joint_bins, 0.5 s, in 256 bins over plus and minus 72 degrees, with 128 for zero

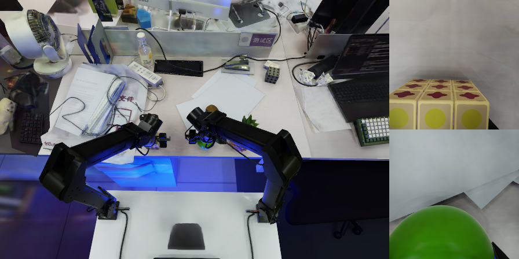R joints 43 103 72 -48 11 42, 286 -69 46, 25 -1 -97, 2 -100 1, 77. L joints -32 87 48 -31 -13 -30, 282 161 31, 37 0 -93, 1 -100 0, 57. Camera -111 -12 911, 46 -1 -89, 1 -100 2

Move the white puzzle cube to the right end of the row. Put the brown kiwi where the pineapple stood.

128 128 128 128 128 128 255 128 128 127 129 127 127 255
